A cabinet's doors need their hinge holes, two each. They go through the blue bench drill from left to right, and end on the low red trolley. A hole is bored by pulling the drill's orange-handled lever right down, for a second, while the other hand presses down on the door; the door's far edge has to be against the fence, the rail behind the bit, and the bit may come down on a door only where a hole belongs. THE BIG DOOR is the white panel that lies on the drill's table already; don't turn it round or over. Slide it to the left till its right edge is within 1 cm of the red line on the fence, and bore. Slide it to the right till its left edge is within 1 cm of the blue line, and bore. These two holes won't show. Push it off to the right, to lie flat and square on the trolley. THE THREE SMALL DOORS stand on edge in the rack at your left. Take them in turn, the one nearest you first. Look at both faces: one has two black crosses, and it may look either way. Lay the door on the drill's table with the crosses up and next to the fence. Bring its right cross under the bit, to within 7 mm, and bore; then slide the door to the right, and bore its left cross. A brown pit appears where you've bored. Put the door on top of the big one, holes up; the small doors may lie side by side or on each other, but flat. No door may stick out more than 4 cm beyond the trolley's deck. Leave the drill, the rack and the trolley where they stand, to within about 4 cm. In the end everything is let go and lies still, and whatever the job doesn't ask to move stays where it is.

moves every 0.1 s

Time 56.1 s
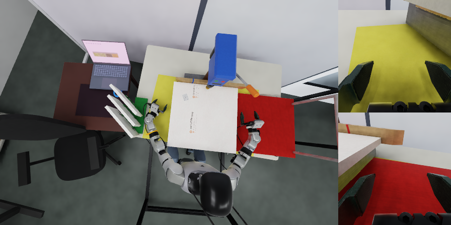C582 R638693278494513599599489507080e612687196 L489709297549531582587491451080e485684220

Le490491499
Le484483500
L501503499
L503506498498499497500
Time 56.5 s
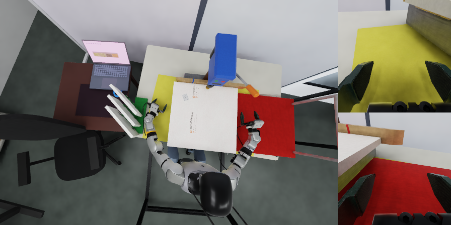C582 R638693278494513599599489507080e612687196 L488709297549531581587493451080e482680220

L502503500
hold
L497500500
L497500500
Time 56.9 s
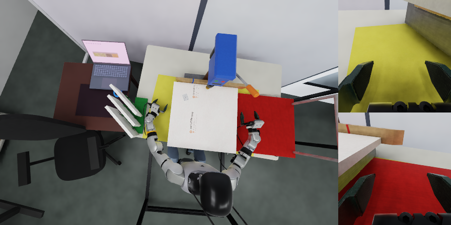C582 R638693278494513599599489507080e612687196 L489709297549531581587492451080e482680219

L497500500
L497500500
L497500500
L497500500
L497500500
L497500500
L497500500
R496499496498498501490 L497494501
R492498492496496503490 L497488501499499500500
R484495484492493506466 L497475503497499499492
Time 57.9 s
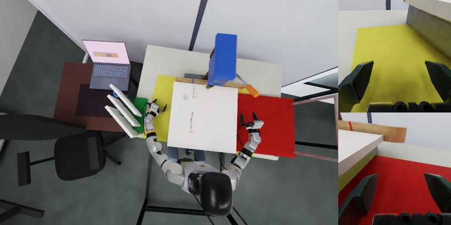C582 R636694276492518598599490510064e613687193 L488707297548532581587492451079e480679219

R478491478490491508471 L498464504496498499492
R479491481492492507484 L499469504496498498495
R479491483492492508468 L503466504497499498491
R480492482492492509470 L502463505496498498491
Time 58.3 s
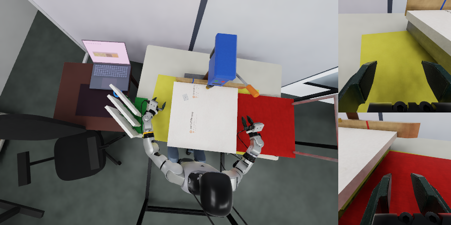C582 R629691270481527594598499520022e615686187 L487696299547536581588490454067e476674218

R479492479491491509483 L501457505496498498495
R476495476489491508486 L511463504495499498495
R475497474488490507488 L519470503494499499500
R476500476489491505500 L528481502494501500500
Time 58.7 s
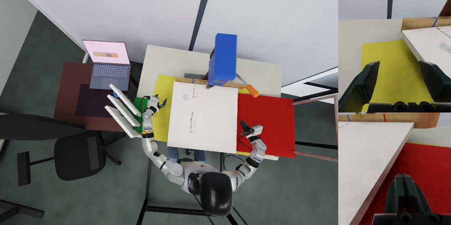C582 R622690263469537588595508530000e618683183 L491684301546539580588487455061e475667220

R479502480491492503500 L532490501495502500500
R482502489495495502500 L534497501495502500500
R485500495498498501500 L536498501496502500500
R487500499 L536498502497502501500
